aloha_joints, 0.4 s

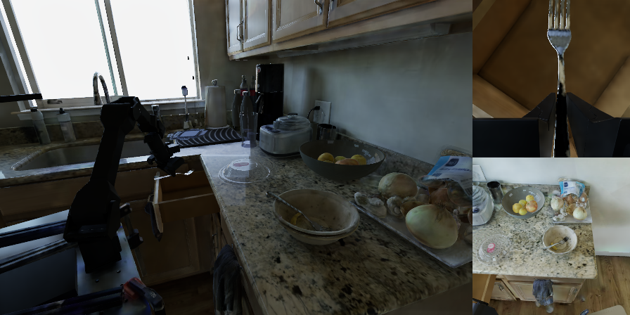R joints 60 142 110 -46 15 39, 298 421 -12, 32 3 -95, 31 -95 7, 8. Camera 30 -482 397, 52 78 -36, 82 -57 -3
[1.041, 2.482, 1.917, -0.806, 0.265, 0.689, 0.09]

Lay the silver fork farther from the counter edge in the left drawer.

[0.981, 2.665, 1.879, -0.467, 0.323, 0.606, 0.00]
